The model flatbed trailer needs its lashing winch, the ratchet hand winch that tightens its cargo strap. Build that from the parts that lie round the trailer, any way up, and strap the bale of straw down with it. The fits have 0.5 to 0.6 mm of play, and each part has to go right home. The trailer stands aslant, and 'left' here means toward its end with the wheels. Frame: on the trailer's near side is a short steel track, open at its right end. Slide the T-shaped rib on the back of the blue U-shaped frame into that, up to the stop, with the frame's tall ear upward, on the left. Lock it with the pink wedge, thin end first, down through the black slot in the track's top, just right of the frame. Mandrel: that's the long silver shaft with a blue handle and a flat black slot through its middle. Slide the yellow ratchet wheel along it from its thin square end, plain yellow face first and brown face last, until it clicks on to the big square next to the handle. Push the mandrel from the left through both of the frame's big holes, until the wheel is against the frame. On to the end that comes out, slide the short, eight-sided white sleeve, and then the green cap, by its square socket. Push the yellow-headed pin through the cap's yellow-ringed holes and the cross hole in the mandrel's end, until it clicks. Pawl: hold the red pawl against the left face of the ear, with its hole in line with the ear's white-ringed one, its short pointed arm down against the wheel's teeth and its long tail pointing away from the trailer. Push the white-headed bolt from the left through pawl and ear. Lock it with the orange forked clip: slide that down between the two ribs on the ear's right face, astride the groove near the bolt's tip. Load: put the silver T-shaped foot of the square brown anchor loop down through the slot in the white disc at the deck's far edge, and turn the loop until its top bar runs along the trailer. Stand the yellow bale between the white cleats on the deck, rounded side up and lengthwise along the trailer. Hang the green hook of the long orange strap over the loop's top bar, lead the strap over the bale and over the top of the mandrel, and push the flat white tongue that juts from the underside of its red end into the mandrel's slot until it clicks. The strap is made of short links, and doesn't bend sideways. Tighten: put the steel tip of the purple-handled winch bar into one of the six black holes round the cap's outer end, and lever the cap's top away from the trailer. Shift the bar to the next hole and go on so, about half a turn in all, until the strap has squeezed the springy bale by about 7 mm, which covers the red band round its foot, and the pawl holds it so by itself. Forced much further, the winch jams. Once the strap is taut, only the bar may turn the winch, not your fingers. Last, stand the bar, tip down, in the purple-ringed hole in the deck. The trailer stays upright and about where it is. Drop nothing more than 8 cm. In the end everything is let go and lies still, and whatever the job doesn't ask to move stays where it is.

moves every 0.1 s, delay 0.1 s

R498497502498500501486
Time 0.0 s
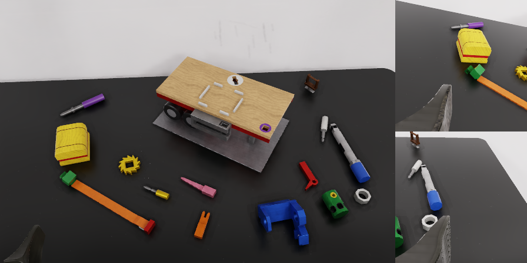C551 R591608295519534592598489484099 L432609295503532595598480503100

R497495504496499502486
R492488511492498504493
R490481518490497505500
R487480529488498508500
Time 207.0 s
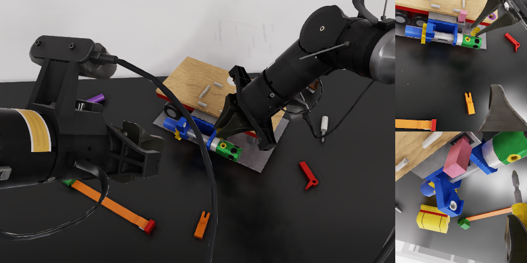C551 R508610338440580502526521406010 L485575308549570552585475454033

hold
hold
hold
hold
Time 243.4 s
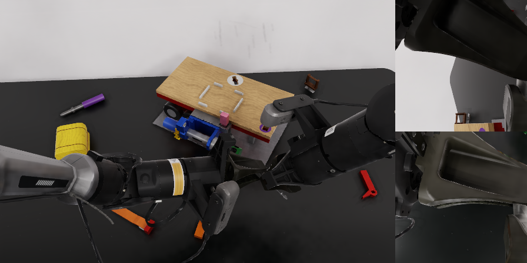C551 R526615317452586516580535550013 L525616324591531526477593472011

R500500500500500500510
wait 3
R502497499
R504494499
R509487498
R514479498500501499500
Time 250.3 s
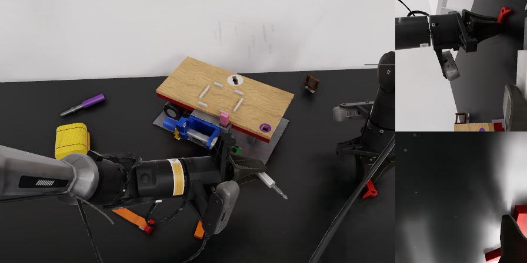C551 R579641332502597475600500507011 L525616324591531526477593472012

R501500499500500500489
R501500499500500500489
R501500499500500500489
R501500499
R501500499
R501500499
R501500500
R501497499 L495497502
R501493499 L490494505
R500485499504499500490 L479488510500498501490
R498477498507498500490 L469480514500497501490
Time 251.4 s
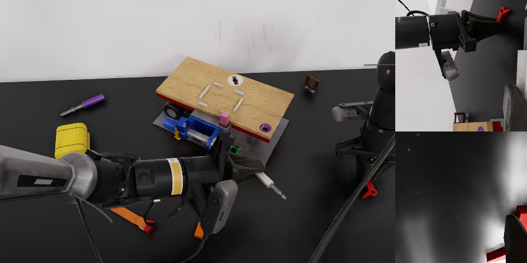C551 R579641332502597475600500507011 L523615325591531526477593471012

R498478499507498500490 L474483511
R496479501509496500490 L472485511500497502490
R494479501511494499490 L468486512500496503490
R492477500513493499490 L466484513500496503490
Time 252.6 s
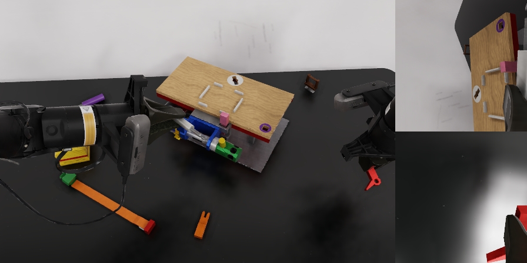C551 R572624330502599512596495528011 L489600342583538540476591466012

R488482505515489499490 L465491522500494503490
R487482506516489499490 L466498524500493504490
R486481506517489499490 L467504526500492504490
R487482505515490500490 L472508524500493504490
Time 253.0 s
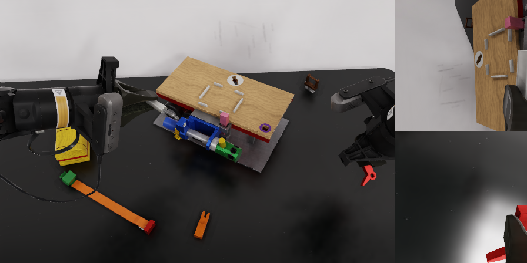C551 R569620330500596527592490537011 L479598350579540546475590464012

R484480506517488500490 L475517527500491505490
R481478507519486500490 L477524529499490505490
R477476509521485500490 L483529528500490505490
R475475510522484500490 L488530526500491504490
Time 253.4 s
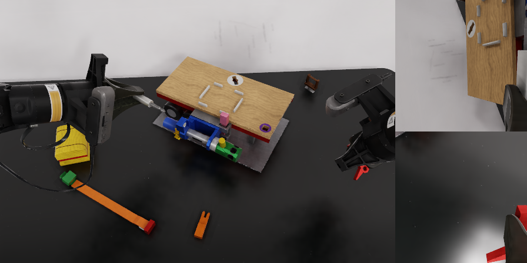C551 R564615332495590543587483546011 L472605358573545552474588461012

R473474511522484501490 L493528522501492504490
R471473512522484501490 L497527519501493503490
R468472513522483501490 L501523515501494503490
R466472513522483501490 L503521512500495502490
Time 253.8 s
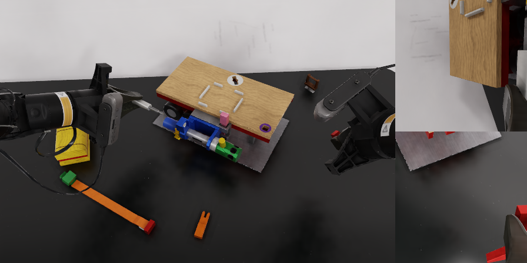C551 R555609335486579559578473556011 L471615363567547558475587458012

R464472513522483501490 L502515508500497502490
R461472513521483502490 L501511505
R458471514521483502490 L500506503
R457472514521484502490 L500503503
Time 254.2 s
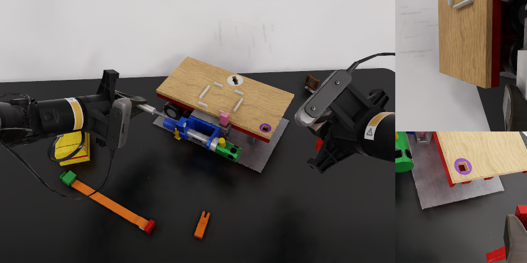C551 R544603339473565571567460562011 L471619365565548559474587457012

R467480510515489502490 L500502502
R466482510513489503490 L500501502
R462482510514488503490 L500501502
R464483510513489503490 L500501502
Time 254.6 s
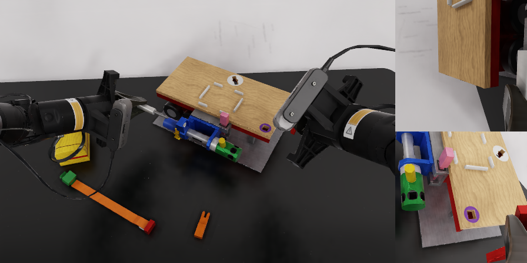C551 R533599341463555575559451565011 L471619365565548559474587458012

R460480511514489504490 L500501502
R457480511514488504490
R458481511514488503490
R456483509514488504490
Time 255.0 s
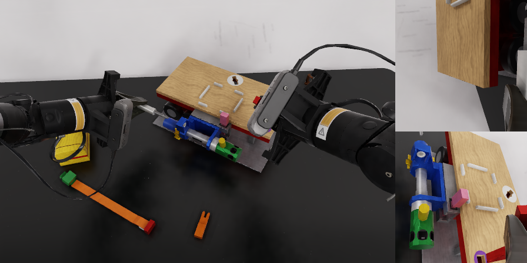C551 R522597344453545576552445565011 L471619365565548559474587458012

R453484508514488504490
R459485507512489504490
R458486506512490504490
R455488505512489505490
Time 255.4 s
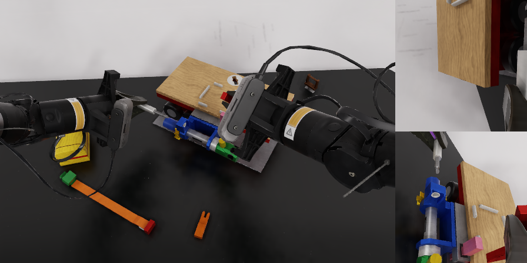C551 R509596346443536574545439565011 L471619365565548559474587458012

R455491504512489504490
R457492503511490504490
R463492501510491504490
R467493501509492504490
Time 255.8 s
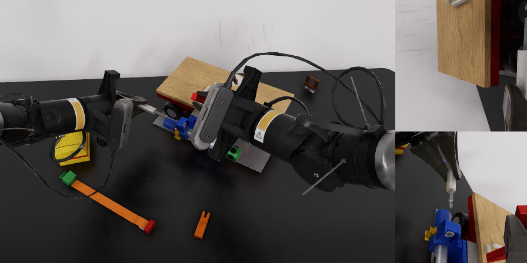C551 R497598348435529570540434564011 L471619365565548559474587458012

R471494501508494504490
R473494500507494504490
R475494500506495504490
R477495501505495504490
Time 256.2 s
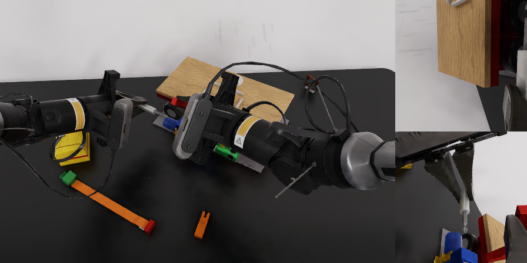C551 R490600348431524568537431562011 L471619365565548559474587458012

R480496501505496504490
R483497500504497503490
R487499499504497503490
R490501500503498503490
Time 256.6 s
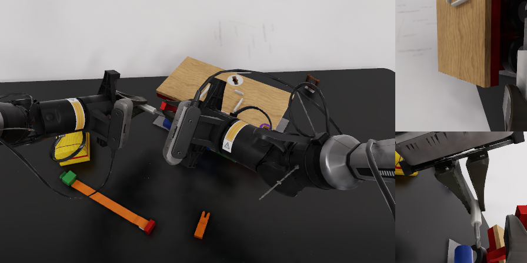C551 R486603348428523566535430562011 L471619365565548559474587458012

R493502501503499503490
R494503501503499503490
R495500500503499503490
R495499500502499503490
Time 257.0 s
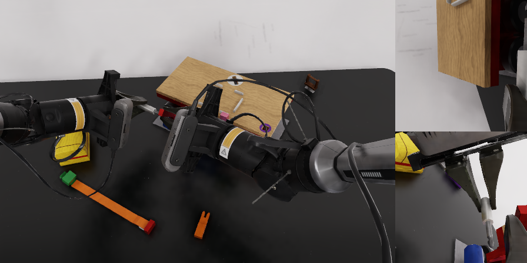C551 R485607348428522566535429562011 L471619365565548559474587458012

R496499500501500503490
R496501500
R497501499
R497501499
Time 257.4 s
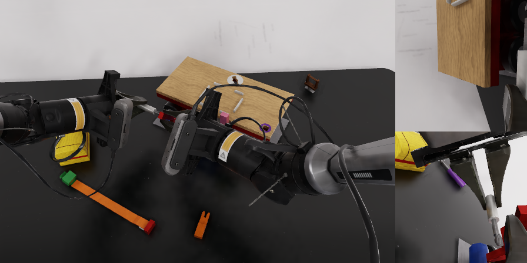C551 R484609348428521566535430562011 L471619365565548559474587458012

R497500499
R497498499
R497496499
R497495499
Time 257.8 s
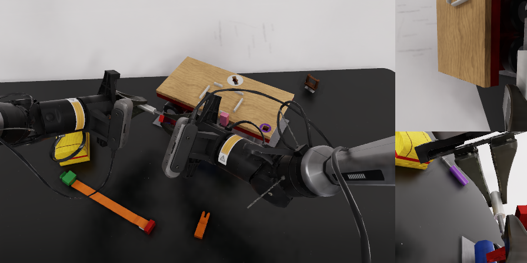C551 R484611348428521566536430562011 L471619365565548559474587458012

R497495499
R497495499
R498496499
R499498500
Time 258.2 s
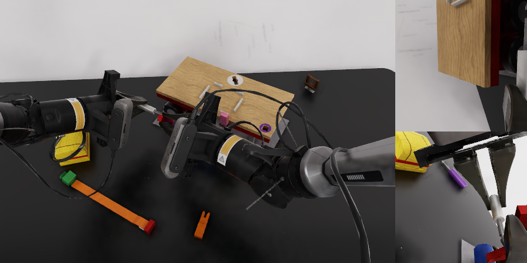C551 R484610348427520566536430561011 L471619365565548559474587458012

R500498500
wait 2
R502501501 L502500499
R504503501 L505499497
R504505501 L505499497
R505508500501499499490 L505500496
R507510501 L505500494
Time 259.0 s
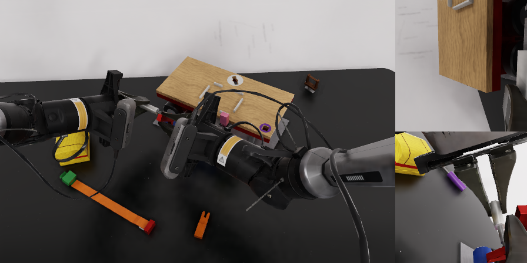C551 R484610348427518566537430560011 L473619365565548559474587458012

R507509501 L505500494
R505507500 L503499495
R503505500 L501497497
R502504500 L499497498
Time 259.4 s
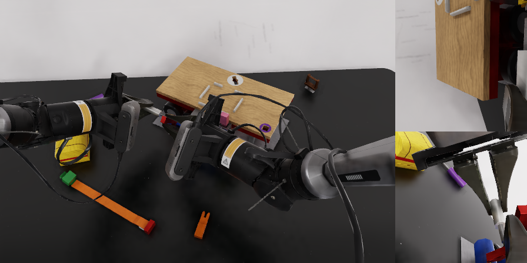C551 R485611348427518566537429560011 L474620364565548559474587457012

R502504500 L499497498
R502504500 L499498498
R501504500 L499499498
R501502500
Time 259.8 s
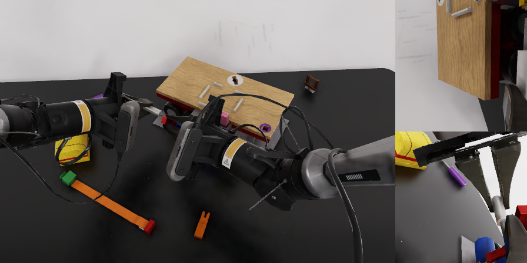C551 R486612348427518566536429560011 L474619364565548559474587458012

hold
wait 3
R500500499499501500490
R500501499
hold
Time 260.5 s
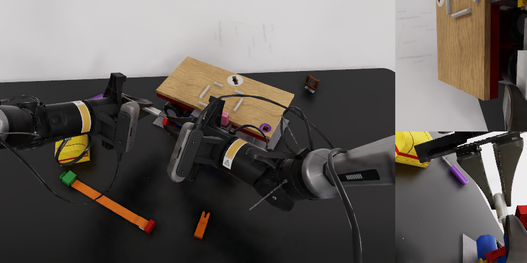C551 R486612348427519566536429561011 L474619364565548559474587458012

hold
hold
hold
hold
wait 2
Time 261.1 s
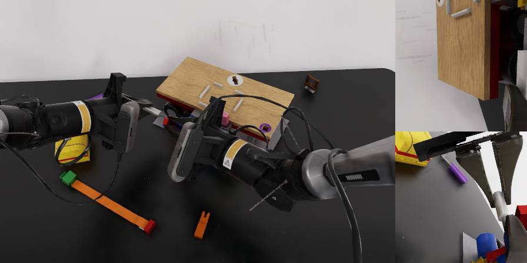C551 R486612348427519566537429561011 L474619364565548559474587458012

L501500500
L502500499
L503500499
L504500498
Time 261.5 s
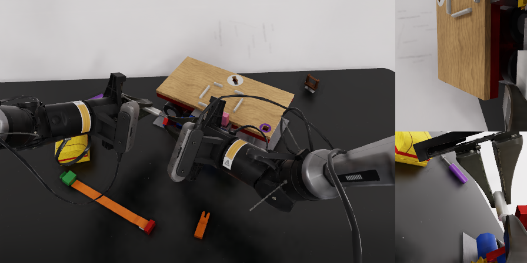C551 R486612348427519566536429560011 L474619364564548559474587458012

L506500497
L508500496
L510500495
L510500495
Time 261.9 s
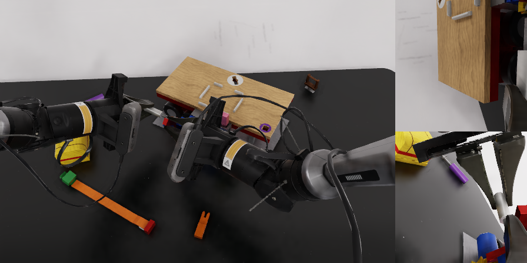C551 R486612348427519566536429561011 L475619363564548560474587458012

L508500496
L508500496
L509500496
L509500496
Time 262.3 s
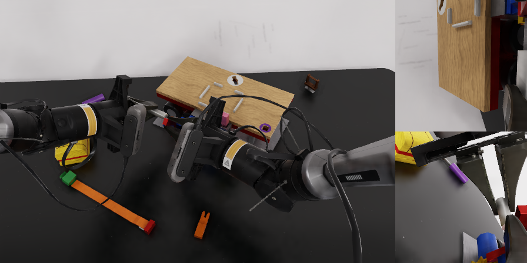C551 R486612348427519566536429561011 L477619362564548560474587458012

L509500495500501499490
L511500495
L512500494
L513500494
